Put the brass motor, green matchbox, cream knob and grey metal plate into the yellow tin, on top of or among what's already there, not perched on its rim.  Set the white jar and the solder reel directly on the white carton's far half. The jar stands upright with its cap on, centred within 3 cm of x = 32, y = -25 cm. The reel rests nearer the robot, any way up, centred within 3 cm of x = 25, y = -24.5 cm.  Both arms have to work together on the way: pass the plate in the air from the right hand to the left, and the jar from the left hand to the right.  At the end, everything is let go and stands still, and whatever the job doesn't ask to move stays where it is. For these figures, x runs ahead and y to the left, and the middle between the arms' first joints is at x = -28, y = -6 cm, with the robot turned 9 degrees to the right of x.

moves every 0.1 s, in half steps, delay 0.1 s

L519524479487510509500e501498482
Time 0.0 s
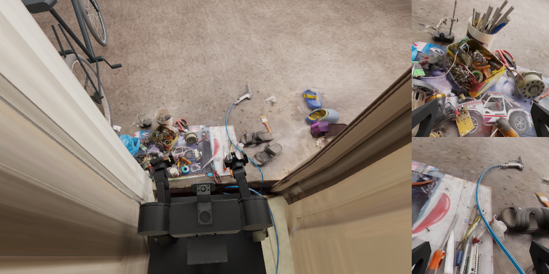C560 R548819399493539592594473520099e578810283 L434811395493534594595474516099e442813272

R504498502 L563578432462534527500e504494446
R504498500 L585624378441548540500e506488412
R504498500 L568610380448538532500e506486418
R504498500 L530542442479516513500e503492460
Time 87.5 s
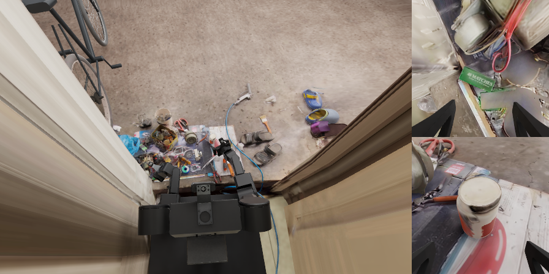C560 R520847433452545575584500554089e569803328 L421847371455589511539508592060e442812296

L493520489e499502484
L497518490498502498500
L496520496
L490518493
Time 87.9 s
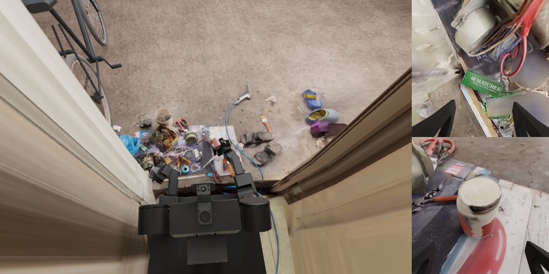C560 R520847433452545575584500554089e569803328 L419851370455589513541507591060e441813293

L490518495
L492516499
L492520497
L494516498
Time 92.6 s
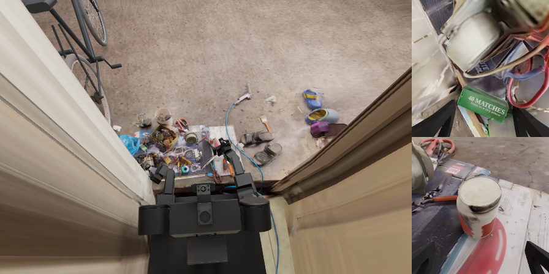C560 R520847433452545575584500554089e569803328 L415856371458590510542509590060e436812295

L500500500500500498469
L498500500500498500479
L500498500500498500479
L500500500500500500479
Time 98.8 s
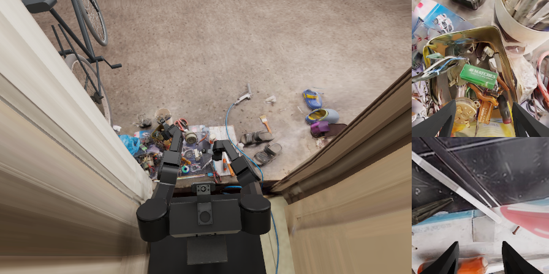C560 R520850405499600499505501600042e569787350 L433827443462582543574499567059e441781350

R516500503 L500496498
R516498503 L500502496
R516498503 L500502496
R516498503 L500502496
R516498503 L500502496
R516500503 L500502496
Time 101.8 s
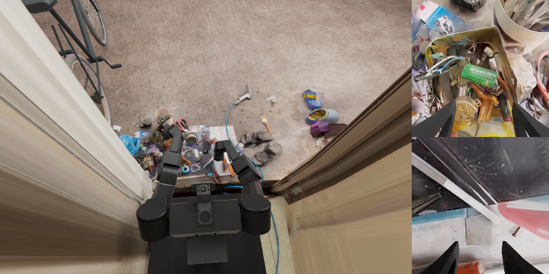C560 R523855406499600499505501600042e570785352 L433827443461581544574500567059e441782349

R494504500
R492502499
R490502499
R490502499
R490502499
R490502499
R490502499
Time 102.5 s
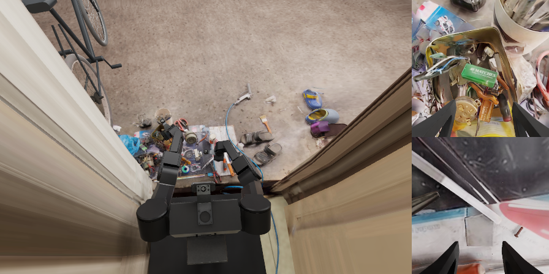C560 R524855406500600499505501600042e570785352 L433827443461581544574500567059e441782349

R490502499
R494500500
hold
R496500500
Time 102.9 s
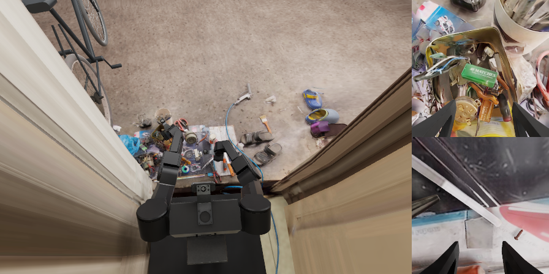C560 R523856406500600499505501600042e569785352 L433827443461581544574500567059e441782349

R496500500
R496500500
R496500500
R496500500
R496500500
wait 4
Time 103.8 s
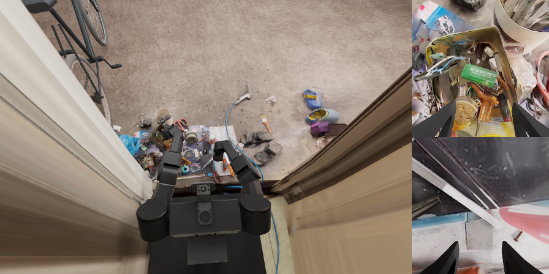C560 R523855406500600499505501600042e569785352 L433827443461581544574500567059e441782349

R500504498
R500508500
R500512498
R500512498
R500510498
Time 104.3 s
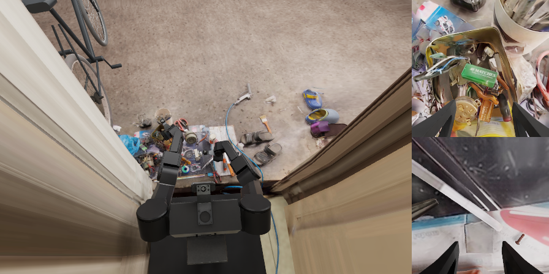C560 R523857406500600499504501600042e568785353 L433827443461581544574500567059e441782349

R500510500
R500512500
R500512500
R500514496
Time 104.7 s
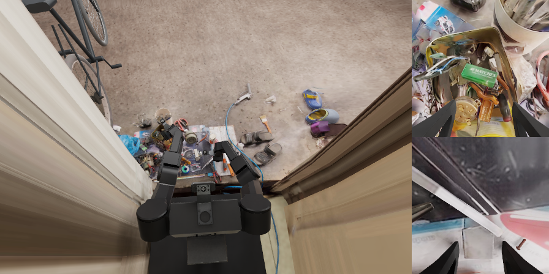C560 R522858407499600500504500600043e568784353 L433827443461581544574500567059e441782349

R500500500500500500500
R500500500
hold
hold
R500502500500500500475
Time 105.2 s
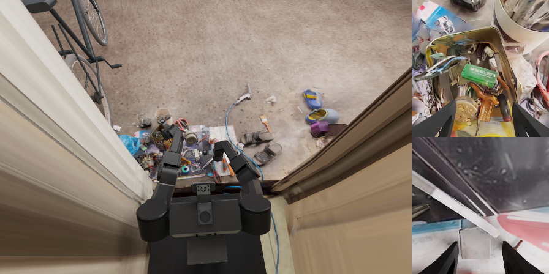C560 R522858407499600500504500600043e567784354 L433827443461581544574500567059e441782349

R500504500500500500475
R500504500500500500487
R500504498500500500490
R502504496500500500490
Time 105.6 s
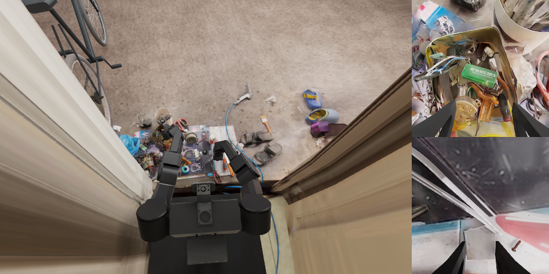C560 R522858407499600500504500600029e567783354 L433827443461581544574500567059e441782349

R502504496500500500490
R502504496
R502504496
R502504496
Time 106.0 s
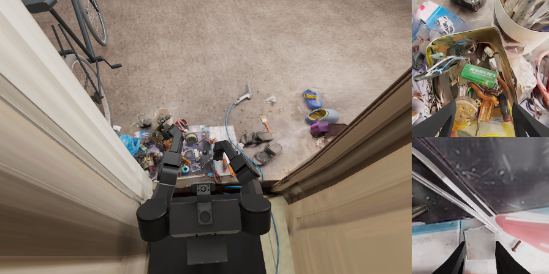C560 R522858407499600500504500600029e567783354 L433827443461581544574500567059e441783349

R502504496
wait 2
R504496498500498504490 L519496489503504490468
R506490496499494508490 L536490478504510478468
R506474498499486518490 L550482469508516472482
R512460505498482524490 L554474468512518469500
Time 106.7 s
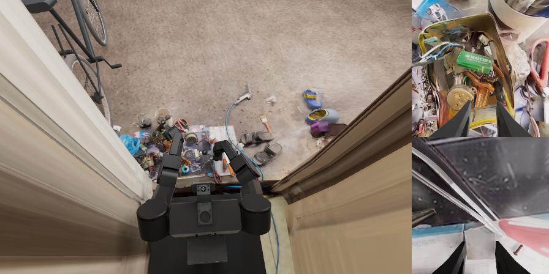C560 R519857406491600498497502600029e568782355 L439827438474586545577490563025e440788344

R503446520500484524490 L558466472514518467500
R480432535502482524490 L556466472512518467500
R474448528505488516490 L531472484510510479500
R478458527503490512490 L519478483509506483500
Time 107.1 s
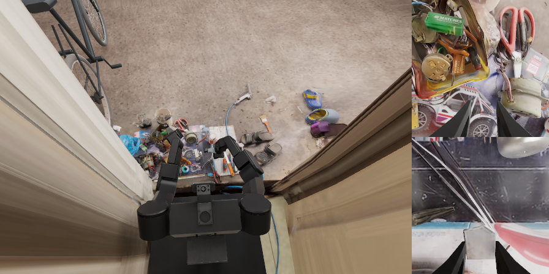C560 R516847410475597496486500599029e571777358 L450822432497585552581471551027e438795335

R463462513499484518490 L532480478508510476500e486516475
R463460519499486514490 L534484474506510476500e486516473
R452450529501486516490 L526482476505512482500
R446452522499484520490e469438544 L540478477508514476500
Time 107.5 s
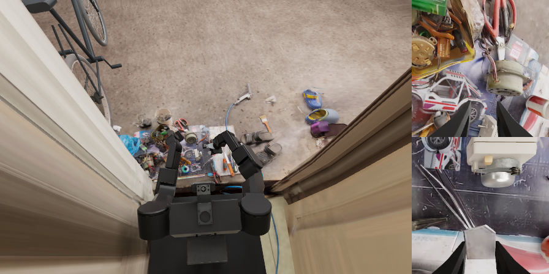C560 R508839412462592492476498597029e568770364 L456820428515583554579457544027e437799330

R457460517499486514490 L538482479508510478500
R464460522501486512490 L536484474506508476500
R455460519499484518490 L548480475506512472500
R457462519499486514490 L544480477506512474500
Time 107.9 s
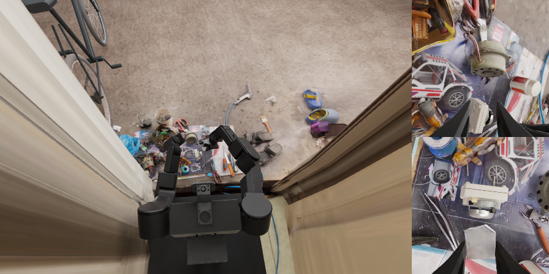C560 R498831415450585485465496594029e561759370 L463817422531577556575444536027e437802325

R461462519499488512490 L548482479506512476500e507512480
R471470516499490510490 L549482481506510476500e507510482
R479478515500494506490 L539484483505508482500
R481480515499494508490 L531488484503508484500
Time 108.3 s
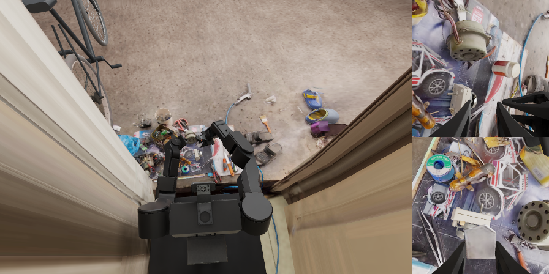C560 R490824418444580481459492591029e552751375 L470815418545570555569433529027e437804321

R487486511 L525490490503506488500
R493492510500498500490 L523490494503504488500
R494490506 L527488492503504486500
R497494508502500500490 L527490490503504488500e500504494
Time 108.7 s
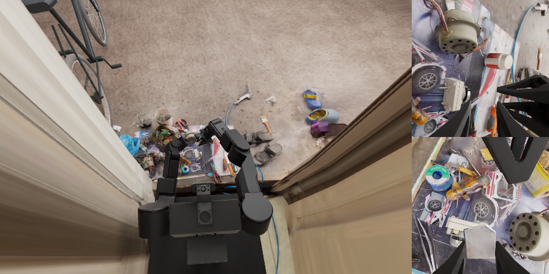C560 R488823419442578479456492589029e547747376 L472814416551567554566429525027e437805319

R491488507 L531490490503506486500e498502496
R492488505500498502490e482482505 L523492492503506492500
R490488505500496504490e478480504 L513494493501504492500
R491488507 L511496493500502494500
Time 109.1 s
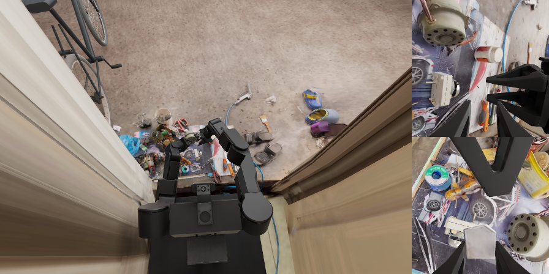C560 R486821419440577478455490589029e545746376 L477812415558562553561424522027e437805317

R498494504 L506496496
R502496504 L506496498
R502496504 L506496500
R502496504 L506496500
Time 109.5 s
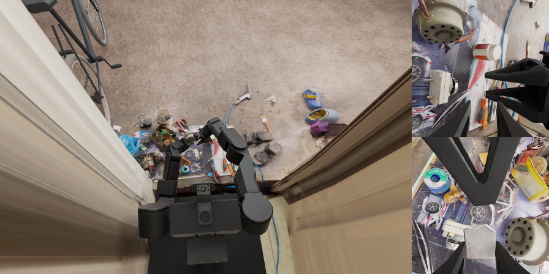C560 R486821419440577478455490589029e544745376 L477812414558562553561424522027e437805317

R502496502 L506496500
R500496502 L504498500
R498494502 L504500500
R500494502
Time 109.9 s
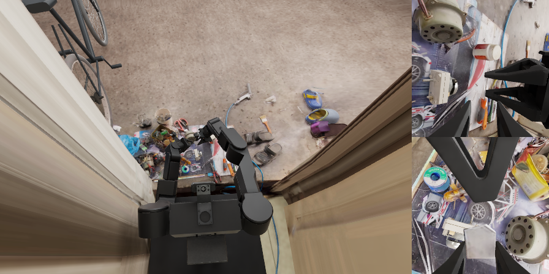C560 R486821420441577478455490589028e544745376 L477812414558562553561424522027e437805317

R498494502
R498494502
R498494502
R500494502
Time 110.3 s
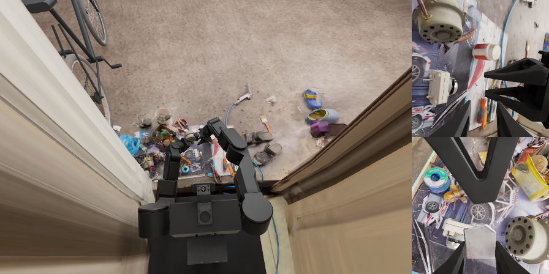C560 R486821420440577478455490589028e544745376 L477812414558561553561424522027e437805317

R498494502
R498494502
R500494502
R500494502
R498494502
R500494502
R498494502
R498494502
R498494502
R500494502
R500494502
R500494502
R498494502
R500494502 L506506502
R500494502 L512512507
R500494502 L521522510
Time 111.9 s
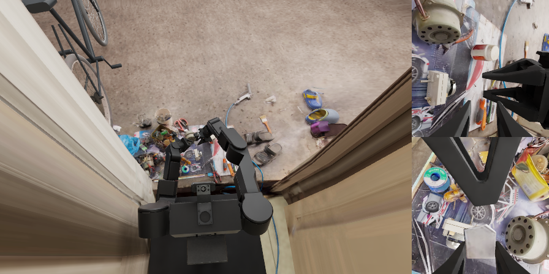C560 R486821420441577478455490589028e544745376 L478812415558560554560423521027e438806317

R500494502 L521530512
R500494502 L521528510
R500496502 L517520509
R500496502 L513514509e489494511
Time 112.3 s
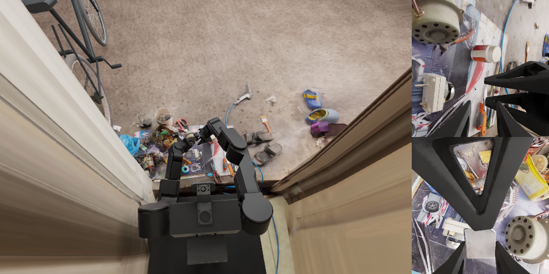C560 R486821420441577478455490589028e544745376 L481817416558561554560423522027e441806317

R500494502 L513512509500502498500e485492513
R498494502 L505512508
R498494502 L491512511
R500494502 L491508513500500506500
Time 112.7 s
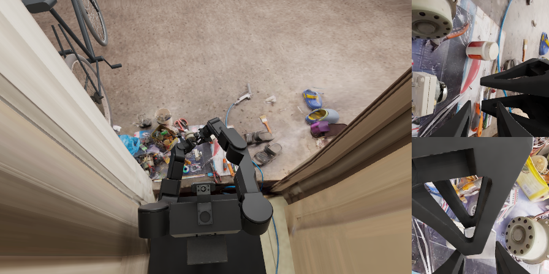C560 R486821420440577478455490589028e544745376 L485819417561559553557421522027e441806318

R500494502 L495506514
R500494502 L495502512
R500494502 L495500508e483492513
R500494502 L494498506e483492511
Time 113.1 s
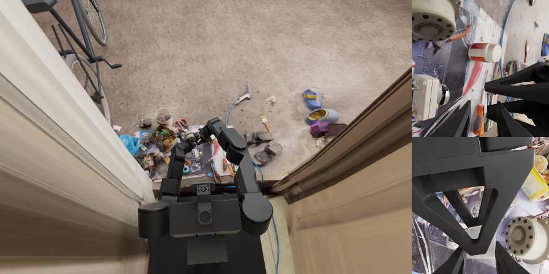C560 R486821420441577478455490589028e544745376 L486820418560559554557421522027e441805319

R500496502 L490498505502502506500
R500496504 L488498505500502506500
R500496504 L488498505
R498494502 L490500505502502506500
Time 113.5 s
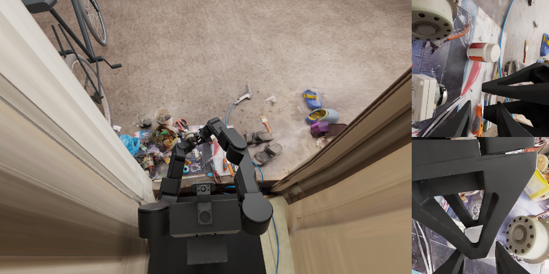C560 R486821420440577478455490589028e544745376 L486820418560559553557421522027e440805319

R498494502 L490500505
R498494502 L490502505
R500496502 L488502505
R500496502 L488502505
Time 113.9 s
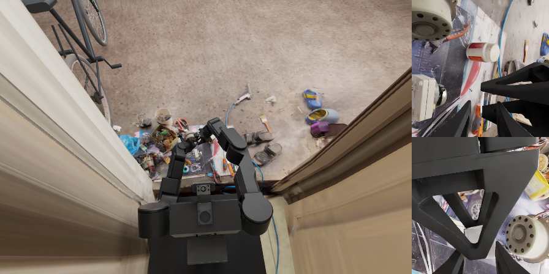C560 R486821420441578478455491589028e544745376 L486819418561559553557421522027e440805319

R500494502 L488502505
R498494502 L488502505
R498494502 L488502505
R500494502 L488502505
R498494502 L490500503
R500496502 L494498502
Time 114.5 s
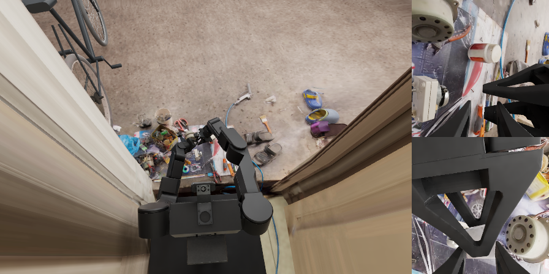C560 R486821420441578478455491589028e544745376 L485820419560560553559422522027e439804320

R500496502
R500494502
R498494502
R500494502
R500494502
R500496502
R500496502
R500496502
R500494502 L500500502500498500472
R498494502 L500500500500498500472
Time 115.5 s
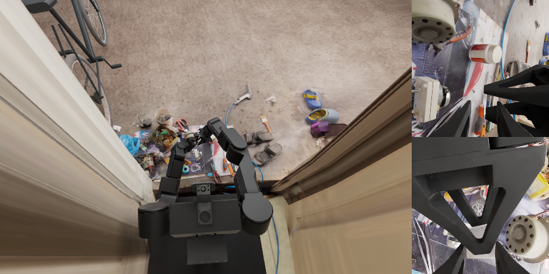C560 R486821420441578478455491589028e543745376 L485820419560560553559422522013e439804320

R500496502 L500500500500500500486
R500496502
R498494502
R498494502
R498494502
R498494502
R498494502
R498494502
R498494502
R498494502
R498494502
R498494502
R498494502
R498494502
R498494502
R498494502
R498496502
hold
R500496502
R498496502
R498496502
R498496502
R498496502
R498496502
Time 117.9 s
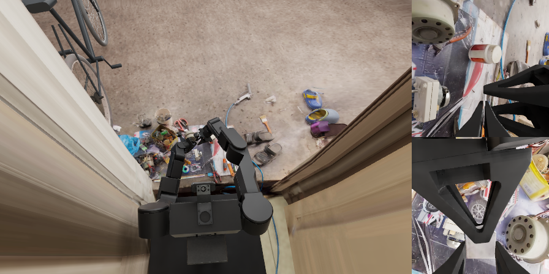C560 R486821420441577478455491589028e543745376 L485820419560560553559422521001e439804320

R498496502
R498496502
R498496502
R498496502
R500496502
R500498502500500500515
R500498502500500500515
R500498502500500500511
hold
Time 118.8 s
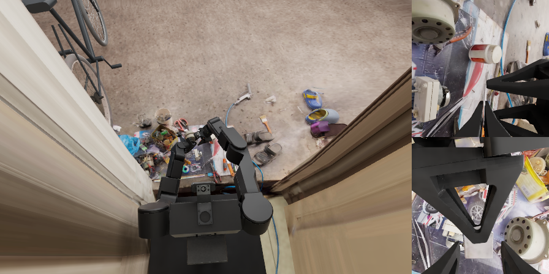C560 R486820420439576478455490589041e543744376 L485820419560560553559422522001e439804320

R502508498
R502508498
R502508498
R510496501 L494502504500498506498
R520486503 L487506509497496510498
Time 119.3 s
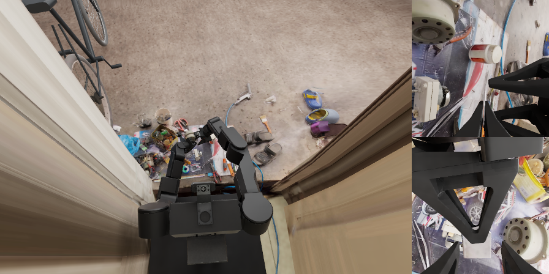C560 R486820420440577478455490589041e544744376 L484820419558561553560423523001e439804321

R526474508 L475506516497494520498
R533468512 L460506527496490532498
R527478510 L450504531494490536498
R514492505 L442504530494490536498
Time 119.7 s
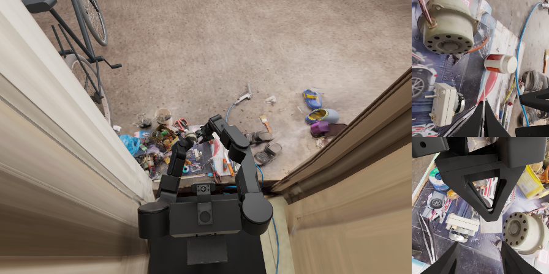C560 R490815422441578478454490588041e547742377 L478822422542573554571437530001e438801325

L440506526493488538498
R502502496 L440508524491488537498
R502502496 L444506524492490535498
R502502496 L440504528491488537498
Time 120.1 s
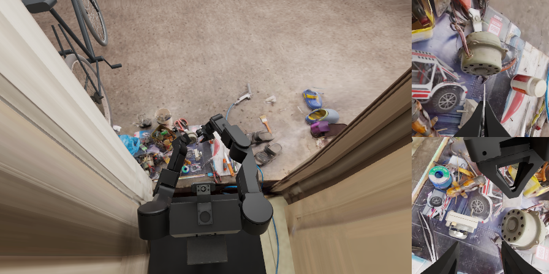C560 R490815422441578478454490588041e548741377 L467823427517583553582458540001e435796333

R502502496 L436506526491486537498
R502502496 L438508526491488537498
R502502496 L436508524489488539498
R502502496 L434508523489486539498
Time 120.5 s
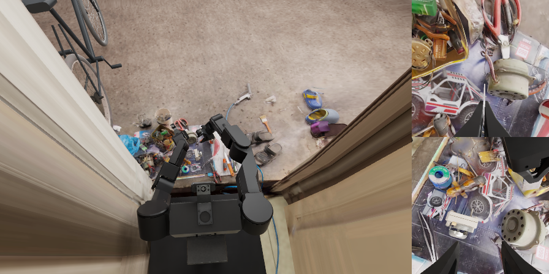C560 R490815422441578478454490588041e548741377 L457824432490587549585483549001e434789341

R502502496 L434508525491486537498
R504502498 L438510524489486537498
R504502498 L444516520490488533498
R504502498 L460518521492492528498
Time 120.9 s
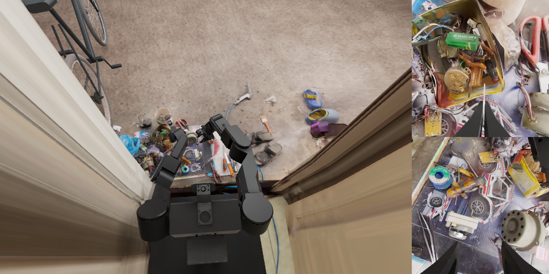C560 R490815422441578478454490588041e548741377 L442825436463583542581507558001e435782348

R504502498 L483516511493496516498
R504502498 L492520505493498508498
R504502498 L489520509
R504502498 L491520509498498502498
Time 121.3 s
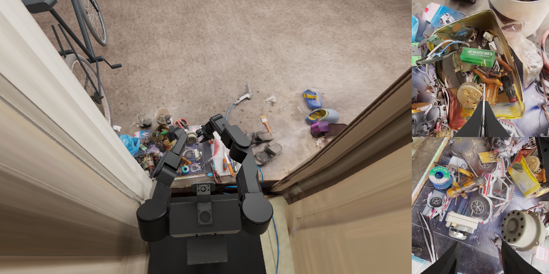C560 R490815422441578478454490588041e548741377 L437828438454580539579517559001e437779352

R504502498 L496516506
R504502498 L504514506
R504502498 L508514505
R504502498e506492502 L508514505
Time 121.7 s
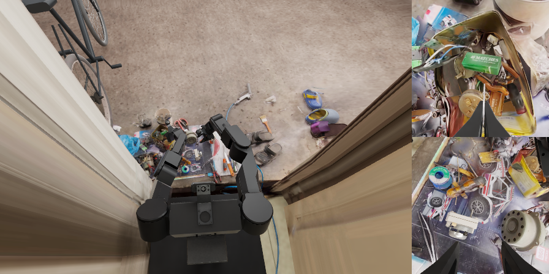C560 R490815422441577478454490588041e548741377 L434832439453579538578518560001e438778353

R504502498e506490502 L508512505
R516508503503500492500 L510506505
R514502505 L512504505
R508496505 L514504505
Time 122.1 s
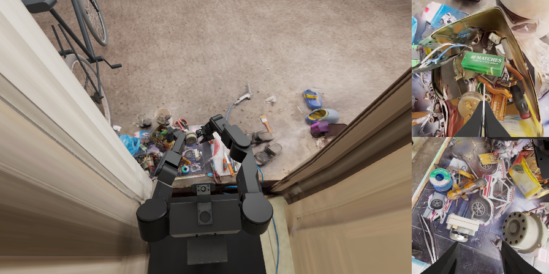C560 R490815421441577478455491589041e548741377 L433834439453579538578518560001e439777353

R506498502 L514502505500500496514
R504498502 L514500503500500496509
R504498502 L514498505500500498506
R504498502 L514498505
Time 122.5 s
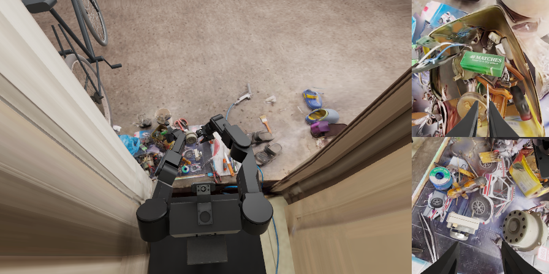C560 R490815421441577478455491589041e548741377 L433835439452579538578518560011e440777353

R504498502 L516498503
R504498502 L514498503
R504498502 L514498503
R504498502 L514498503
R504498502 L514498503
R504498502 L514498503
R504498502 L514498503
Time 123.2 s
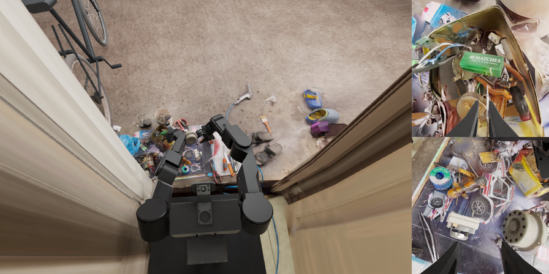C560 R490815421441577478455490589041e548741377 L433835440452579538578518560010e440777353

L514498503
L514498503
L514498503
L514498503
L512498503
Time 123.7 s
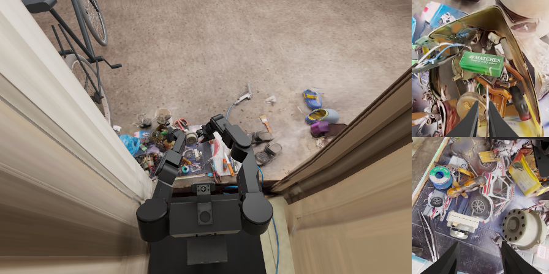C560 R491815422441577478455490589041e549741377 L434835440453580538578518560010e440777353

L508496505
L504496502
hold
hold
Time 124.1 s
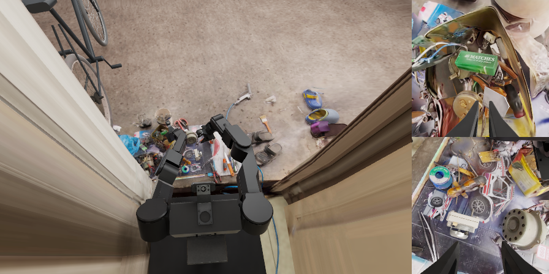C560 R491815422441577478455490589041e549741377 L435834440453580538578517560010e441777354

hold
hold
R493508489502500498527 L500486498
R487516479502500494527 L500472498
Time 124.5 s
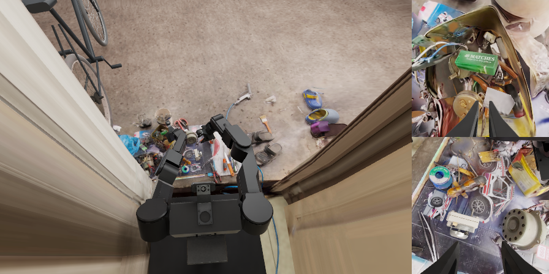C560 R491815422443579480455490589053e550742377 L436834439454582536578517561010e440777354

R471526456498500494515 L489442509508500503500
R461550433497502490500 L473430512512496503500
R461548431494500494500 L459440511512496505500
R463544433496500496500 L455442515514494505500
